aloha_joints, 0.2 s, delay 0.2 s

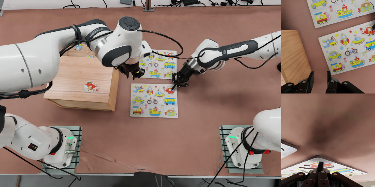R joints -33 60 57 -128 -6 142 69, 323 -153 17, -54 54 -64, -71 -70 1, 0. L joints -28 1 -26 -120 -2 116 -34, 298 102 257, -8 5 -99, -33 -94 -2, 30. Camera -52 39 1041, 31 2 -95, 0 -100 -2
[-0.482, 0.016, -0.450, -2.102, -0.028, 2.018, -0.597, 0.34, -0.574, 1.045, 0.998, -2.238, -0.109, 2.481, 1.199, 0.00]

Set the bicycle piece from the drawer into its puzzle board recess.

[-0.414, -0.010, -0.381, -2.109, -0.053, 1.991, -0.415, 0.33, -0.526, 1.093, 0.957, -2.192, -0.121, 2.503, 1.187, 0.00]
